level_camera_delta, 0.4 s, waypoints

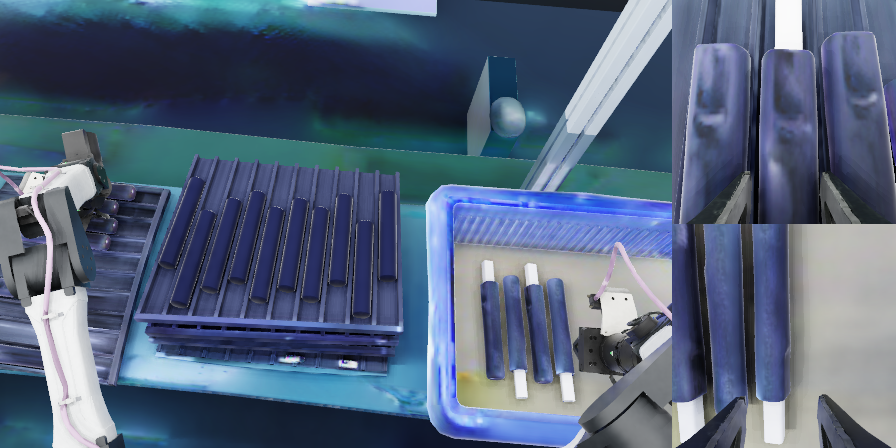R 438 908 239, 1 95 32, 100 1 -6, 37. L -525 996 521, -62 78 7, 14 2 99, 34. Camera 1051, 2 89 46, 100 -2 0

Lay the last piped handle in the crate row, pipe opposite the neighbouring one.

R500500500500500500499 L500507501501500500501
